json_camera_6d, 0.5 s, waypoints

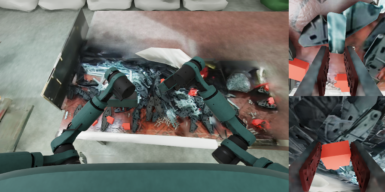R 116 -64 726, -21 15 97, -77 58 -26, 29. L -107 65 695, -1 49 87, 100 2 0, 14. Base. Head 0 60. Camera 684, 0 -50 -87
{"right": {"position": [0.116, -0.064, 0.726], "rotation": [0.602, 0.798, 0.007, -0.770, 0.584, -0.257], "gripper": 0.029}, "left": {"position": [-0.107, 0.065, 0.695], "rotation": [0.021, -0.874, 0.486, 1.000, 0.022, -0.004], "gripper": 0.014}, "base": [0.000, 0.000, 0.000], "head": [0.000, 1.045]}

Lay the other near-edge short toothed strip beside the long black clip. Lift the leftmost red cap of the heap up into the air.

{"right": {"position": [0.089, -0.056, 0.682], "rotation": [0.705, 0.705, 0.076, -0.630, 0.672, -0.390], "gripper": 0.012}, "left": {"position": [-0.101, 0.113, 0.697], "rotation": [-0.011, -0.871, 0.491, 1.000, -0.013, 0.000], "gripper": 0.007}, "base": [0.000, 0.000, 0.000], "head": [0.000, 1.045]}
